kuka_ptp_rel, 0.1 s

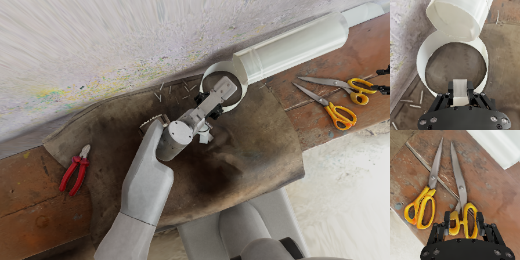R joints -13 62 -6 -65 16 0 56, 319 -506 124, 34 38 -86, 75 -67 0, 41. L joints -23 15 56 -66 -8 23 -23, 435 -51 76, 35 -60 -72, -90 -43 -8, 21. Camera 318 56 767, 7 -3 -100, -34 -94 0

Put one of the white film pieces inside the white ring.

R: GRIP(41.5)
L: PTP_REL {A1 0.68, A2 -2.59, A3 -1.56, A4 2.89, A5 -0.83, A6 -1.01, A7 2.58}
L: GRIP(19.9)
